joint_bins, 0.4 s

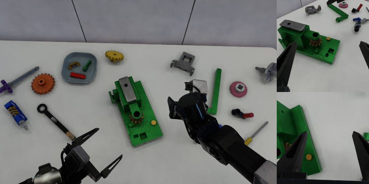R joints 39 95 -70 17 -17 35, 350 -122 146, 71 18 -68, 3 -97 -23, 70. L joints -64 68 -29 -26 19 0, 193 95 203, 69 -69 -22, -71 -71 -1, 97. Camera 71 4 894, 38 1 -93, 3 -100 0

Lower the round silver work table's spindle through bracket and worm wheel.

101 126 139 117 121 165 184 128 128 128 128 128 128 255
